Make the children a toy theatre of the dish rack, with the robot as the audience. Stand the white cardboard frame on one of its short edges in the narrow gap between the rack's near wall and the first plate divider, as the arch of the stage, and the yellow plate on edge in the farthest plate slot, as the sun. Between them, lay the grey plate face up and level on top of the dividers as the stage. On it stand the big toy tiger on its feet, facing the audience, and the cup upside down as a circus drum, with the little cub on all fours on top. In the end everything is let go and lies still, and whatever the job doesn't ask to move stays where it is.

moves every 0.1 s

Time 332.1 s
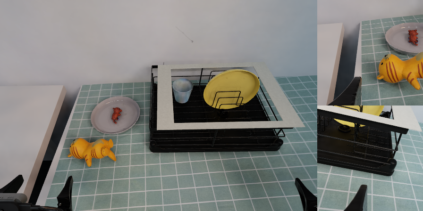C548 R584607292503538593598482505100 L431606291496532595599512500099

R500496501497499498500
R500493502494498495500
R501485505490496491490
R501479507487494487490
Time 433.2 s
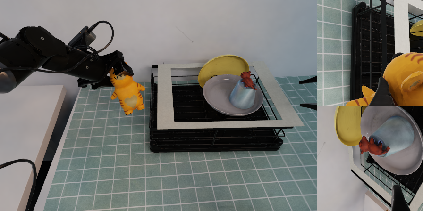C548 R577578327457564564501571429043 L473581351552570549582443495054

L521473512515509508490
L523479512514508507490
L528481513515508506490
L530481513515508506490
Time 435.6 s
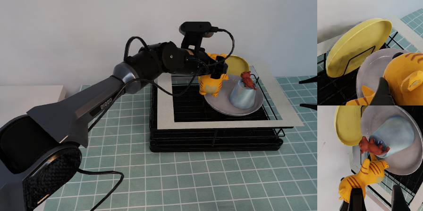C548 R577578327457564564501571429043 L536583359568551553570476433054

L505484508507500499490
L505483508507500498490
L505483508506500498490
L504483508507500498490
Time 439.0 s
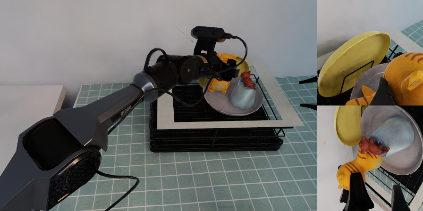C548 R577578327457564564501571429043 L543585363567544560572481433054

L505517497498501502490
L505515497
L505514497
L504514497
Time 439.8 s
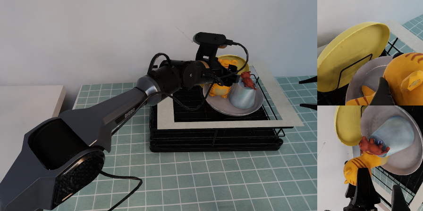C548 R577578327457564564501571429043 L545590362567546558571481433054

hold
hold
hold
L500500500500500500520
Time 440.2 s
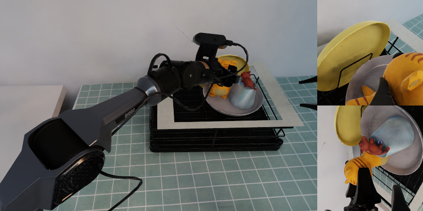C548 R577578327457564564501571429043 L545590362567546558572481433056

L500499500500500500520
L500499500500500500516
hold
hold
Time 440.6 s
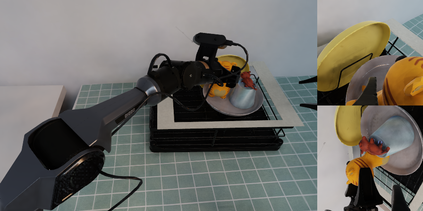C548 R577578327457564564501571429043 L545590362567546558572481433073

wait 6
R492504500497499501500 L493492494
R485508501493499502500 L486485488
R478514501490499504500 L478478481
R475517502487499504500 L472472479
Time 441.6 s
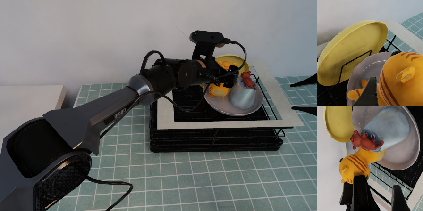C548 R572581327454567558499565424043 L541586357567546558571481433073

R475516503488499504500 L471473480500500500500
R474515504487499503500 L465485484498500503500
R474515504487499503500 L458497488497501506500
R473516504487498504500 L454506490495501508500
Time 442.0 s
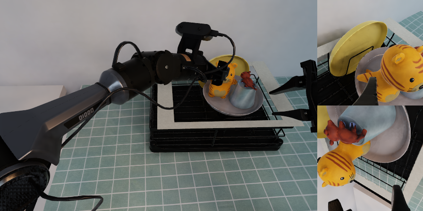C548 R563587327449572547498553415043 L530579352566548557571483432073

R481511503491499503500 L466507494496501506500
R480511503491499502500 L468508491496502505500
R477512503490499503500 L464510488496503506500
R473515503488498503500 L459512485495504507500
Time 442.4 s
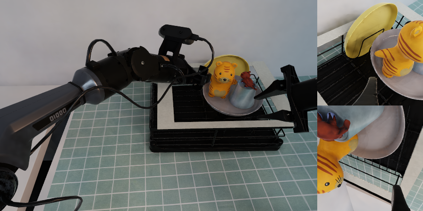C548 R557591328446575539497545411043 L520581350564554555571485431073

R480511502491498502500 L468508489496503505500
R480510502491498502500 L469507486497503504500
R478511501490498503500 L467508481497504504500
R475514501488498504500 L463510476496506504500
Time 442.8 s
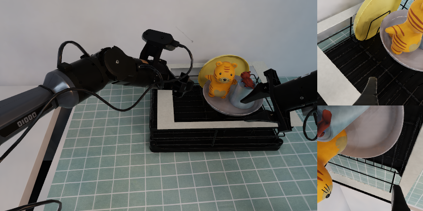C548 R549596329443577530497534406043 L507584345562560550569487429073

R480511500491498503500 L471507482497504503500
R483507499492499503500 L473506479497505501500
R484505498493498503500 L472506474497506500500
R483505499492498503500 L469507468497508500500
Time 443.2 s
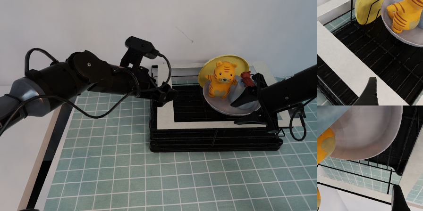C548 R545599330441577523496527404043 L497585339564562545566487426073

R486504498494498502500 L476505475498506500500
R490502497496499501500 L479504473499506499500
R494500497497499501500 L479503468500507497500
R496499498 L476503461501509496500
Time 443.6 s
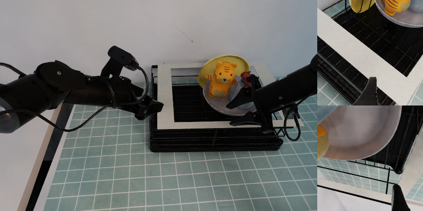C548 R542600330440577521497524403043 L489586330567562541561486422073

R496499498 L483501470501507497500
R496499498 L486499469503507495500
R496499498 L486498465504507493500
R497499498 L485498460506508492500
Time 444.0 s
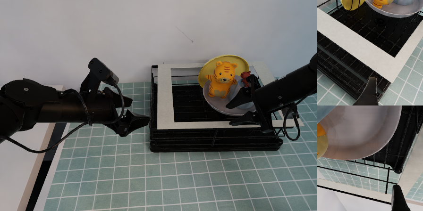C548 R542600330440577520497523403043 L482586320572557540556487418073

R497499498 L490497467505507493500
L494496471507506493500
L495495474507505493500
L496495476508505493500
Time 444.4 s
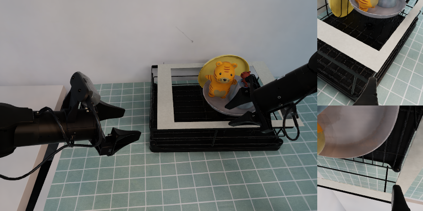C548 R541600329439577519497522402043 L479585312577550540550491414073

L497495479507504493500
L498496482506504494500
L500496486503503495500
L500496488503502495500
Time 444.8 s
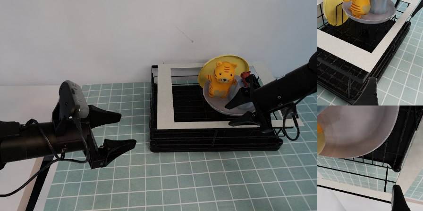C548 R541600329439577519497522402043 L477584307580544541547495412073

L500497489503502495500
L500497488504502495500
L501496488504502495500
L501496488504502495500
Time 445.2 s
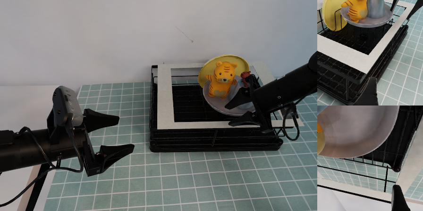C548 R541600329439577519497522402043 L477584305581541542547497412073

L501497491503502496500
L501498494501501497500
L501498496500501497500
L501498496500501497500
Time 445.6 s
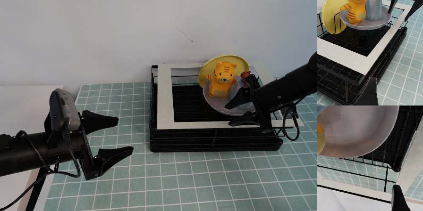C548 R541600329439577519497522402043 L477583304582538542546499411073

L502499496500501497500
L502499496499501497500
L502499497
L501499498
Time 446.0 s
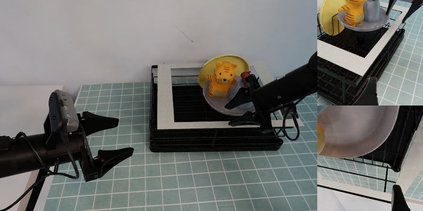C548 R541600329439577519497522402043 L477583303583537541546497411073

hold
hold
hold
hold
R494510502
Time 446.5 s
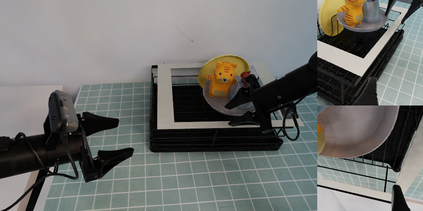C548 R541600329439577519497522402043 L477583303583537541545497411073

R489519503
R490518503
R492520504
R493519503
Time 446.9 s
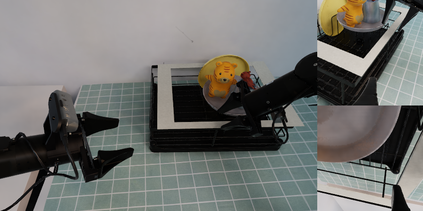C548 R537605329439577517498520402043 L477583303583537541545497411073

R493519503
R495518503
R496515502
R498513502
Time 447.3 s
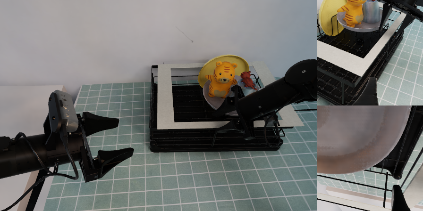C548 R535609330439577518497520402043 L477583303583537541545497411073

R498513501
R499513501
R499513501
R500511501
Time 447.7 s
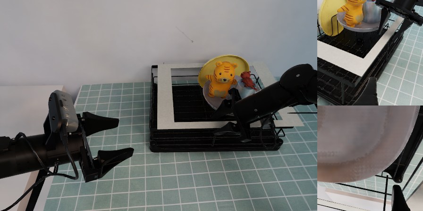C548 R534612331439577518497521402043 L477583303583537541545497411073

R501508500
R501506500
R502505500500500499460
R502505499500500499460
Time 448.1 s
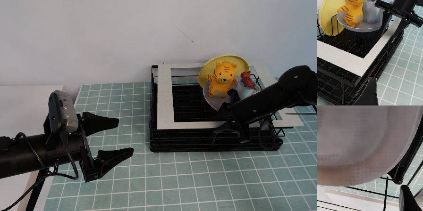C548 R534613331439577518497520402026 L477583303583537541545497411073

R502504499500500499471
R502504499500500499478
R502504500500500499478
R501503500500500499478
R501503499
R501503500
R502503500
R501503500
R501503500
R501503500
R501503500
R501503500
R501503500
R501503500
R501503500
R501503500
R501503500
R505497499503498497490
R509491498505495495490
R515481497509492491490
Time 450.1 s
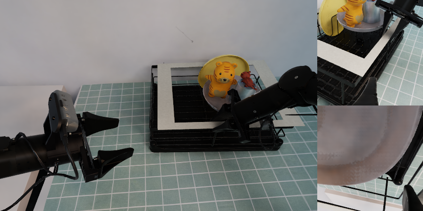C548 R534613331439577518498522402023 L477583303583537541545497411073

R520472495513488487490
R523463496516486486490
R523458496516485485490
R523457497516485486490
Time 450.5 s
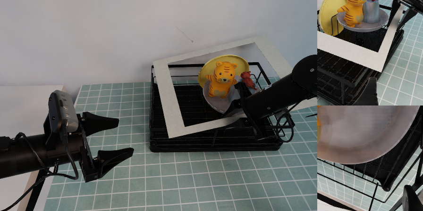C548 R541605329450584522518535408023 L477583303583537541545497411073

R523457497516486486490
R523460498517486486490
R523462499517486486490
R524466500516485486490
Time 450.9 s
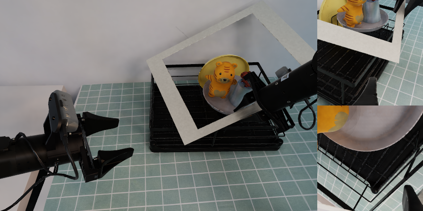C548 R548596328459587528539544419023 L477583303583537541545497411073

R524468501516485486490
R524472502516485486490
R523474502517486486490
R523473503517486486490
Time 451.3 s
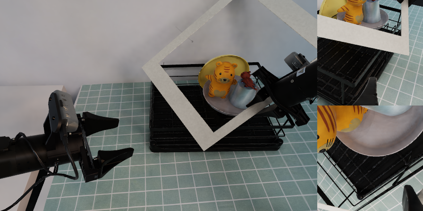C548 R555591329467588534560548435023 L477583303583537541545497411073

R523472503517486486490
R523469504518486486490
R523467504518486486490
R523463504519487487490
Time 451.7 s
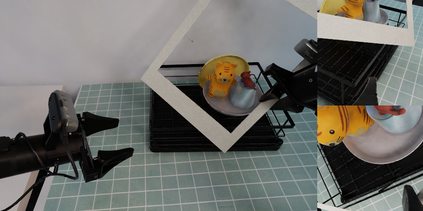C548 R561585329473586543576546455023 L477583303583537541545497411073

R523459504519487487490
R522456504520487487490
R522454504520487486490
R521456504520487486490
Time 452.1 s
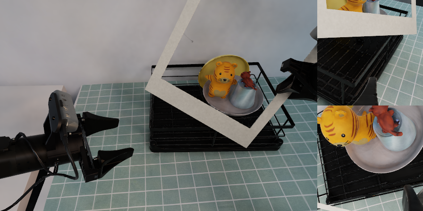C548 R568577330477582552588540476023 L477583303583537541545497411073

R520459505520487486490
R519464504520487485490
R518468504520488485490
R516474504519488486490
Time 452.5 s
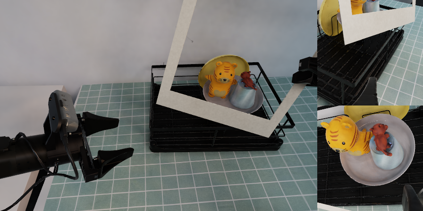C548 R574570332482575563597526497023 L477583303583537541545497411073

R514481503517489487490
R510485502514492491490
R508485501513494492490
R508485501512494493490
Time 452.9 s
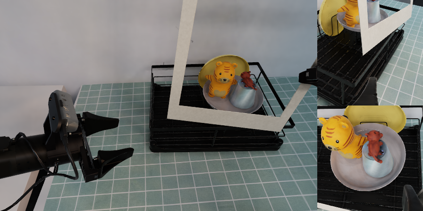C548 R577570333483570569599514510023 L477583303583537541545497411073

R509485502513494492490
R508486502513494492490
R507486501512495492490
R505485500509497496490
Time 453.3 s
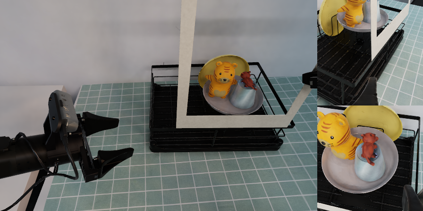C548 R579570333483565574598504519023 L477583303583537541545497411073

R503484500507499499490
R503485499505500499490
R502486499504501499490
R502486499504501500490
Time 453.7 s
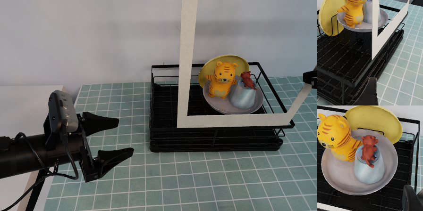C548 R580570333483564575598503520023 L477583303583537541545497411073

R502486499504501500490
R502488499504501500490
R501490500
R500492501
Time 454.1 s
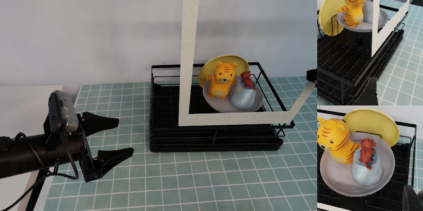C548 R580567333484562577598501520023 L477583303583537541545497411073

R500495501
R499497500
hold
hold
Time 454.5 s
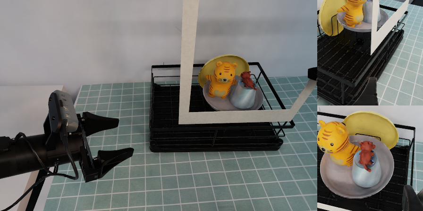C548 R580566333484561578598501520023 L477583303583537541545497411073

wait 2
R500507501
R500513502499500501490
R500520501
R500525499
